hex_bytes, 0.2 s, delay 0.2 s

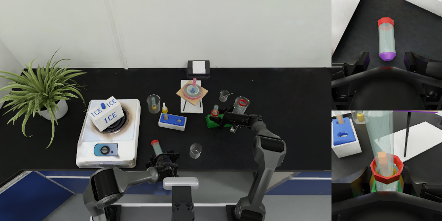R 253 922 611, -72 47 51, 57 -1 82, 39. L -42 922 375, -20 76 61, 95 0 30, 61. Camera 998, -1 82 57, 100 2 0

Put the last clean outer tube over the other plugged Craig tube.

82F7FC77B8008008005607B77FD8BB7FD808812467
